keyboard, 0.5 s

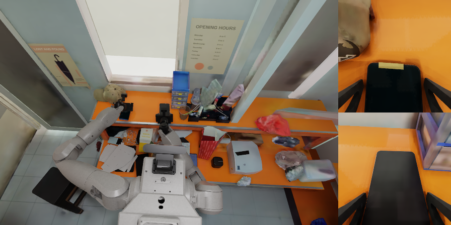R -16 1175 736, 0 46 89, 100 -2 1, 88. L -331 1177 811, 5 80 60, 100 0 -9, 89. Camera 1536, 2 84 54, 100 -2 0

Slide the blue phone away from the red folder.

R> d8 r30 s28 i2 q2 z2 L> d20 r27 s30 i1 e2
